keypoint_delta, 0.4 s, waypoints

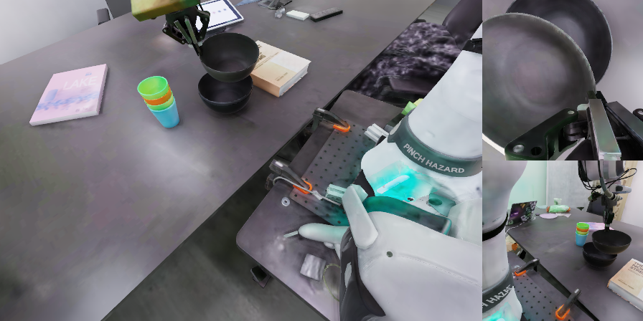R -135 304 569, 20 98 10, -98 19 4, 4. Camera 472, -4 84 54, 100 5 0

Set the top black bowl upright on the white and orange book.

R600509623512496475521497473
